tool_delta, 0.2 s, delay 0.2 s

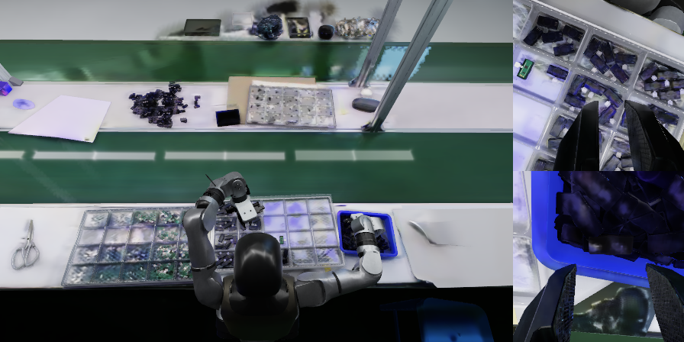R 393 1026 336, -1 100 -2, 99 1 12, 41. L -22 889 357, 21 86 -46, -91 0 -42, 15. Camera 1086, 1 84 54, 100 -1 0

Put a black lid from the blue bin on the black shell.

R501501511499500500499 L500500500500500500499
